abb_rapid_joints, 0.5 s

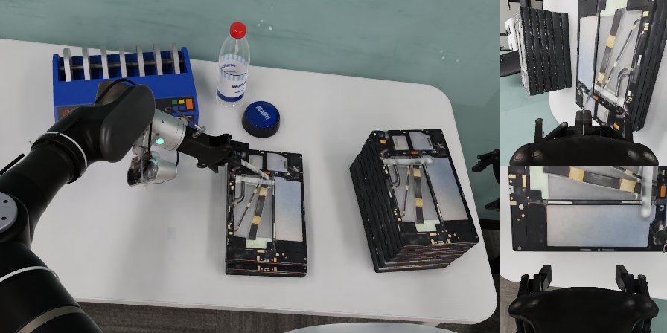R joints 121 68 -129 -88 24 9 73, 419 -365 179, 4 21 -98, 100 5 5, 70. L joints -73 38 94 -59 71 -54 35, 497 87 137, 0 -82 -57, 1 57 -82, 1. Camera -4 206 932, 52 -15 -84, -7 -99 13
T_ROB_R: MoveAbsJ [120.9,68.3,-129.3,-88.0,24.0,9.5,72.8], vmax, fine, tool0;
T_ROB_R: g_MoveTo 69.6;
T_ROB_L: MoveAbsJ [-73.1,37.5,94.5,-58.6,70.8,-54.1,34.9], vmax, fine, tool0;
T_ROB_L: g_MoveTo 0.7;

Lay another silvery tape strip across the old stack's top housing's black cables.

T_ROB_L: MoveAbsJ [-74.9,30.8,97.3,-50.2,78.7,-55.9,45.5], vmax, fine, tool0;
T_ROB_L: g_MoveTo 0.0;
